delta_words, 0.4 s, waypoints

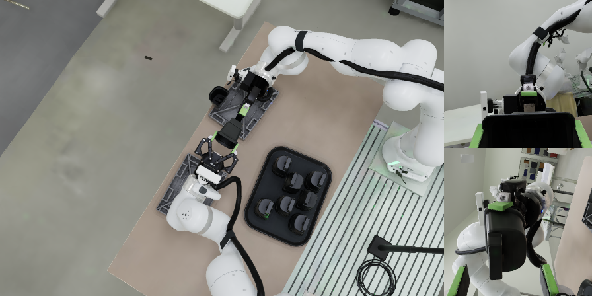R 63 1297 409, -46 -16 -87, -21 98 -7, 71. L 20 1269 331, 52 -24 82, 86 14 -50, 76. Camera 1528, 0 97 23, 100 0 0

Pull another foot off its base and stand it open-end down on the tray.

R left 23 up 10 near 41 tipnear 1 cw 1 close 5 L up 3 near 2 tipaway 1 close 41
